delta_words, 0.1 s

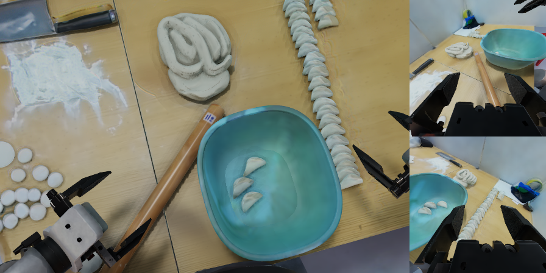R 238 560 147, -55 38 74, 71 -24 66, 63. L -109 583 59, 64 44 63, 66 11 -74, 82. Camera 723, 0 97 25, 100 0 0

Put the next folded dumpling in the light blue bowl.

R right 16 down 42 near 12 tipnear 5 cw 10 tipleft 1 open 1 L right 0 tipaway 0
